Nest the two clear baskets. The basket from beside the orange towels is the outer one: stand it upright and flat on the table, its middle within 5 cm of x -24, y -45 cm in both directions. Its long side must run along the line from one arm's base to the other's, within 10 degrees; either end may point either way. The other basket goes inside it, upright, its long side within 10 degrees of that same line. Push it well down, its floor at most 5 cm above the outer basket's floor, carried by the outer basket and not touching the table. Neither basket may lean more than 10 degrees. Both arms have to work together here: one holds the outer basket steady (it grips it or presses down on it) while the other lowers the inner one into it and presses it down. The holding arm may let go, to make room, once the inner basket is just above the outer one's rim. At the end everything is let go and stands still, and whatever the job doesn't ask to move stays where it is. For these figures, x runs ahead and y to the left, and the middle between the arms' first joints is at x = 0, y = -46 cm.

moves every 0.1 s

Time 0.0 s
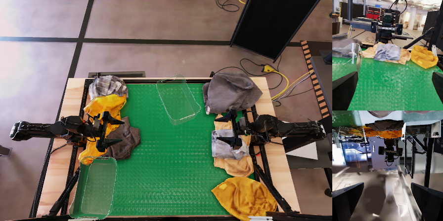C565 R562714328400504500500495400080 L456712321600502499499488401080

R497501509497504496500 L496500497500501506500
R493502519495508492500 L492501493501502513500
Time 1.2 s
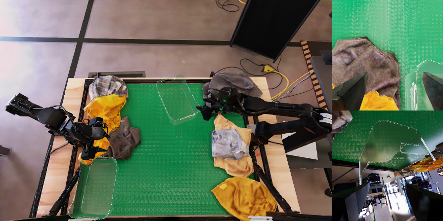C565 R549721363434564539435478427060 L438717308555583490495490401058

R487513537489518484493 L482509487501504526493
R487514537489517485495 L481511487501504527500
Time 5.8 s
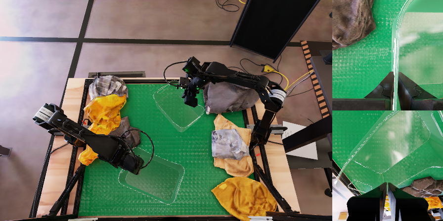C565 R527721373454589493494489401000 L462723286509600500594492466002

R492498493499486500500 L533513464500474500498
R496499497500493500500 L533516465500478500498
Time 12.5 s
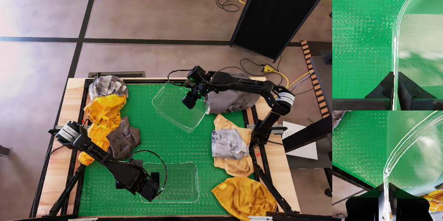C565 R535728376458590515448490415002 L478735270510599504600490499002

R488482492500476501499 L499502500
R488486493500477501499
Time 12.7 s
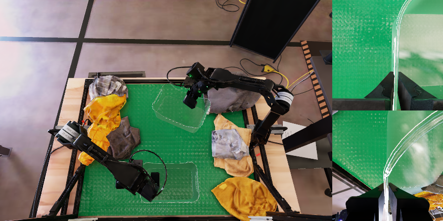C565 R533725375456589508463490408002 L478735270510599504600490499002

R487487493501477501499 L500502500
R486489493501477501499 L500502500
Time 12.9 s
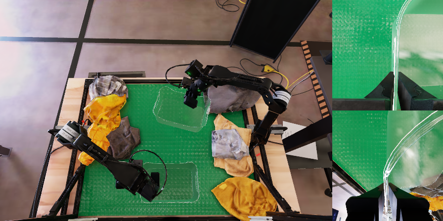C565 R530723374455589500478490403002 L478735270510599504600490499002

R486491493500477501499 L500502500
R488493494500481501499 L499502500
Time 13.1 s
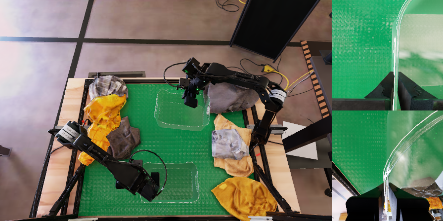C565 R528722373455589494490489401002 L478735270510599504600490499002

R491495496500486501499 L500502500
R495496499500493500499
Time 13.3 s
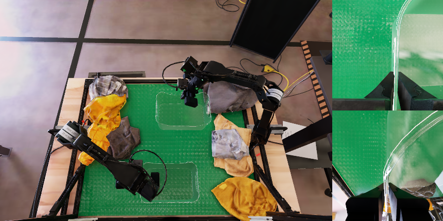C565 R526721372456589489502489401002 L478735270510599504600490499002

R498498500
R499498501
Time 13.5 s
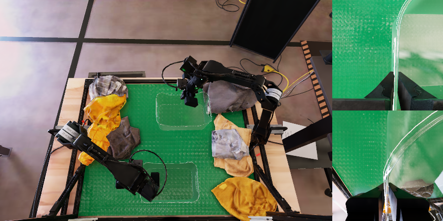C565 R526721372456589488504488401002 L478735270510599504600490499002

R499498501
R499498502
R499498501
R500498501 L499502500
L500502500
L499502500
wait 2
R499496494 L500502500500501500514
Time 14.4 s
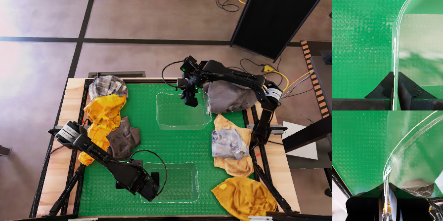C565 R525721372456589488504489401002 L478735270510599504600490499002

R498492486 L500502500500501500514
R497486472 L500499503500500496528
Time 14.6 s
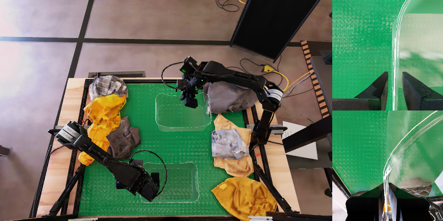C565 R525718368456589488504489401002 L478736270510599504599490499018

R497481462 L500494506500500490519
R496482456 L500494505500500483516
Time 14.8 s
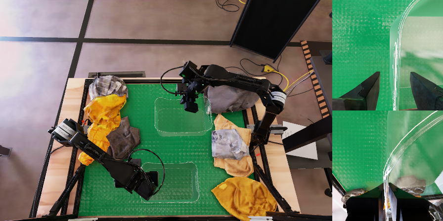C565 R524714360456589488504489401002 L477735272518598504598482499033

R495485455 L500494502500500478507
R494490454 L499495500500500475505
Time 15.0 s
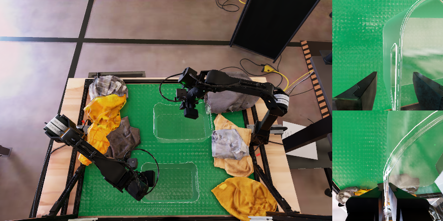C565 R523712351456589489504489401002 L477734272533594504594467498038

R494493454 L499496500500500475500
R494495454 L498498500500500475500
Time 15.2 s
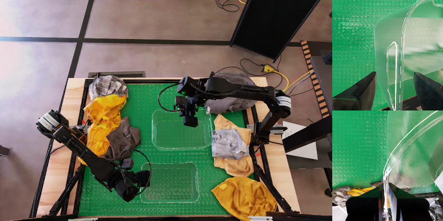C565 R522710342456589489504489401002 L477733272549587504587451498039

R493496454 L498498500500500475500
R493496453 L498499500500500475500
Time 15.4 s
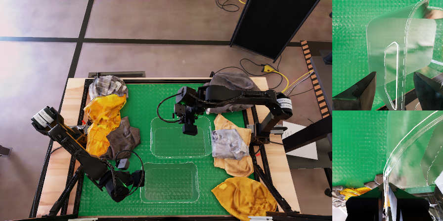C565 R521709332456589489504490401002 L476733272564577503577436498039

R492496453 L499499500500500476500
R491498454 L499500501500500476500
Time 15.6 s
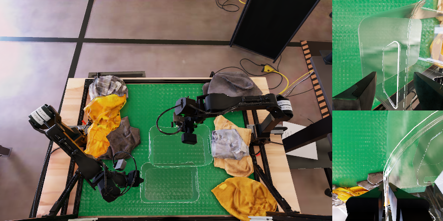C565 R519709323456589489504490401002 L476733272576565503566425498039

R490499454 L499500500500500475500
R488501454 L498502500500500479500
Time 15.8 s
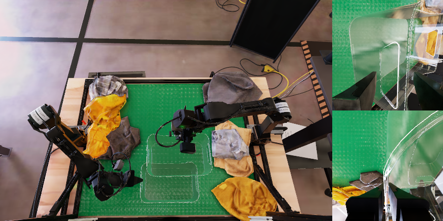C565 R517709314456589490504491401002 L475733272585552503552415498039

R487500454 L499503500500500484500
R485502455 L500504500500500492500
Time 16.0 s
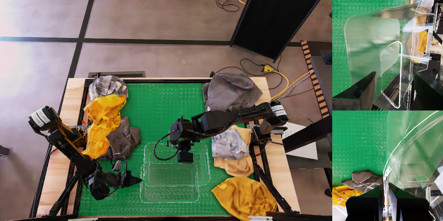C565 R515709307456589490504491401002 L475734271589545503545411498039

R484504456 L500505500
R488505469 L500504500
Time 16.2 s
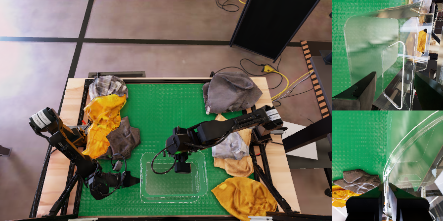C565 R512710296457590490504491401002 L475735271591542503542409497039

R493506482500501500499 L499504500
R497504495 L499503500
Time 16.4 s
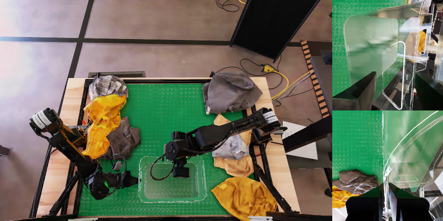C565 R511711293457590491503491400002 L475735271591542503542409498040

R499502499
R500500501
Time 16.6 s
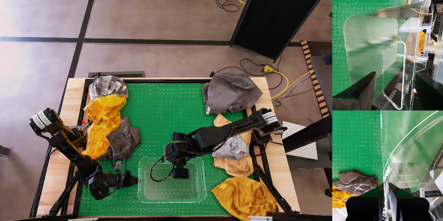C565 R511711293457590491503491400002 L475735271591542503542409498040

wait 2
R498504500
R495507500
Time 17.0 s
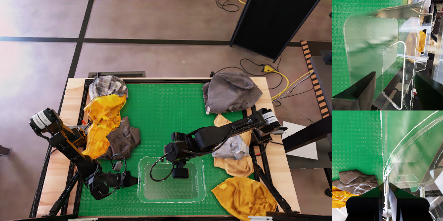C565 R510712293456589491503491400002 L475735271591542503542409498040

R497512500 L499502500
R499514500 L500502501
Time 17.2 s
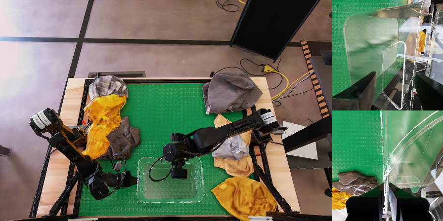C565 R510714293456590491503491400002 L475735271591542503542409498040

R500514500
R500514499
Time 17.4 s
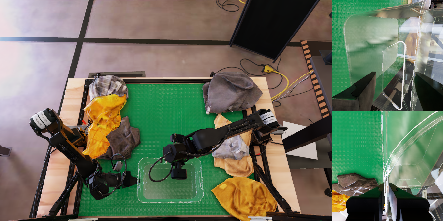C565 R510717293457590491503491400002 L475735271591542503542409498040

R500514500
R500514500
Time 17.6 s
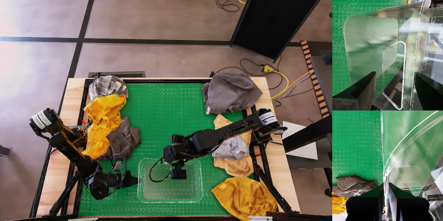C565 R510720293457590491503491400002 L475735271591542503542409498040

R501512500 L499498501501500501506
R500511501 L498494501501500501506
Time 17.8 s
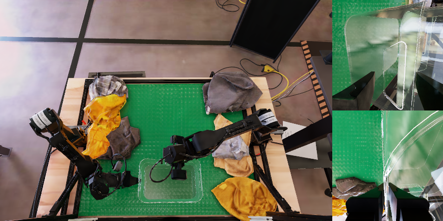C565 R510722293457590491503491400002 L475735272590543503543410497044

R500511500 L493491500500500500507
R499511500 L489489499
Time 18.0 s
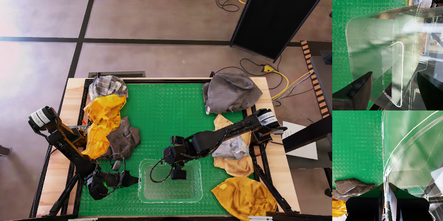C565 R510724293456589491503491400002 L473733272590543503543410497048

R499513500 L485489500
R498514501 L483489500
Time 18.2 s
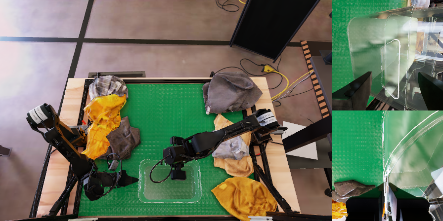C565 R510727293456589491503491400002 L470731272590543503543410497049

R499515500 L481488500
R499515500 L480488500
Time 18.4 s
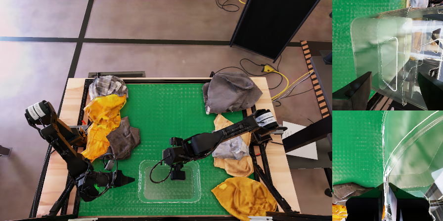C565 R509730293456589491503491400002 L466729272590543503543410497049

R500514500 L482488499
R500512500 L483488499
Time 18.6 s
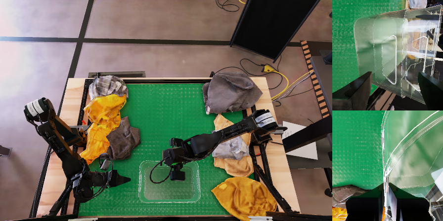C565 R509732293456589491503491400002 L463727271590543503543410496049

R501511500 L488489499
R501511500 L491491500
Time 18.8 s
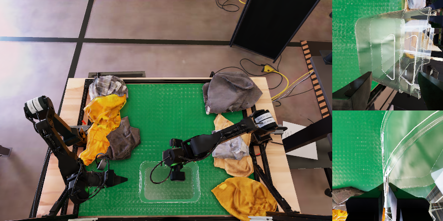C565 R510734293456589491503491400002 L460726271590543503543410497049

R500510501 L495494500
R500508500 L497495499
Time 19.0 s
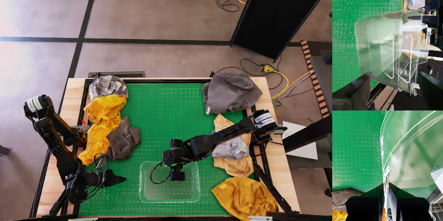C565 R509735293456589490503491400002 L459725271590543503543410496049

R501507500 L499497499
R501508501 L500497499
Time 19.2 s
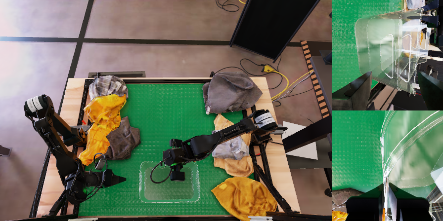C565 R509735293455589490503490401002 L459725271590543503543410497049

R501507501 L501498500
R501506500 L500498500
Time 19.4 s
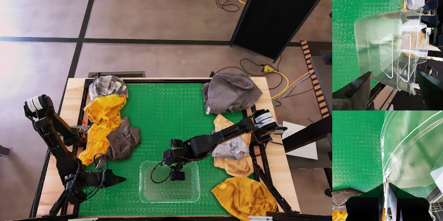C565 R509735293455589490503490401002 L459724271590542503543410497049

R501506500
R501506501
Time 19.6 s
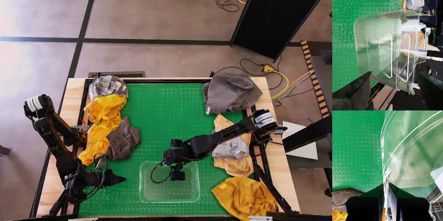C565 R509735293455589490503490401002 L459724271591542503542409497049

R501505501
R501505501
R501505500
R501505500
R501504500501500499514
R501503500501500499512
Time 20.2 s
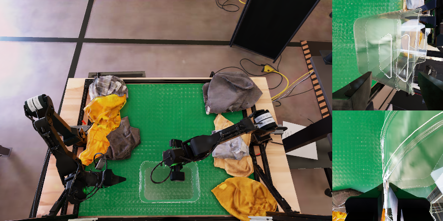C565 R509736293455589490503490401008 L459724271591542503542409497049

R501499500501500499524
R501495501500500499515
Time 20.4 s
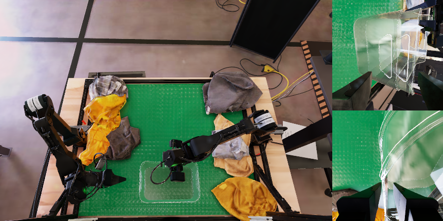C565 R509735293456589491503491400023 L459724271591542503542409497049

R504483502500500500517
R507474502500500500509
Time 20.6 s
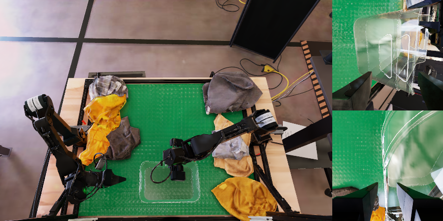C565 R510732293456589491503491400032 L459724271591542503542409497049

R515466503501500500510
R521463503500500500506
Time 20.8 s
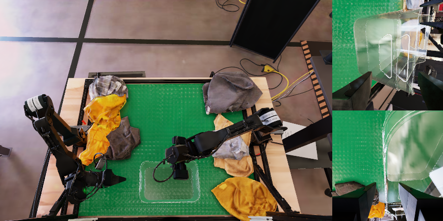C565 R512726293456589490503491400037 L459724271591542503542409497049

R521466503
R517471503
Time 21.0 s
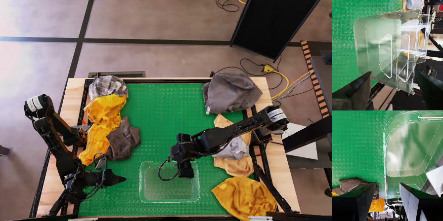C565 R517717294455589490503491400040 L459724271591542503542409497049

R512481502
R507488502
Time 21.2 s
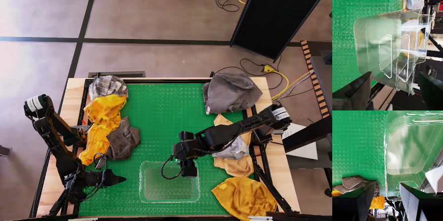C565 R519714295455589490503491400040 L459724271591542503542409497049

R503495501
hold
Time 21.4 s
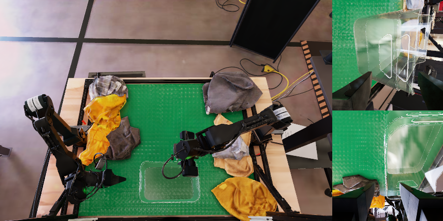C565 R519713295455589490503491400040 L459724271591542503542409497049

hold
hold
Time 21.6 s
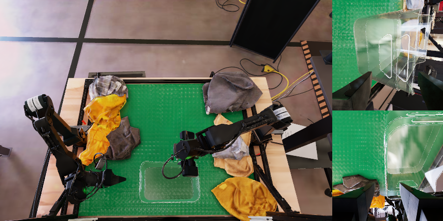C565 R519713295456589490503491400040 L459724271591542503542409497049

hold
hold
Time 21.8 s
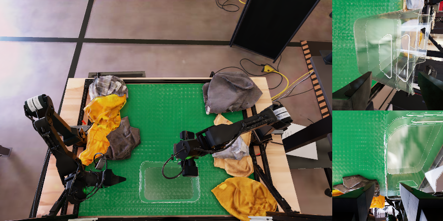C565 R520713295456589490503491400040 L459724271591542503542409497049

hold
hold
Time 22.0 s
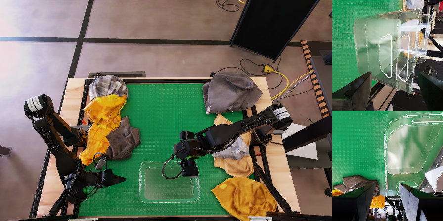C565 R520713295456589490503491400040 L459724271591542503542409497049

hold
hold
